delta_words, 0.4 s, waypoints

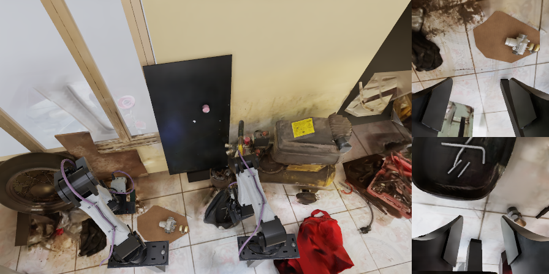R 144 1328 364, -8 96 27, 94 -2 35, 59. L -397 1120 345, 0 91 41, 100 -1 4, 87. Camera 1443, -2 84 54, 100 2 0

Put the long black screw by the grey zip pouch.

R right 88 up 2 near 20 tipnear 4 cw 10 close 5 L right 0
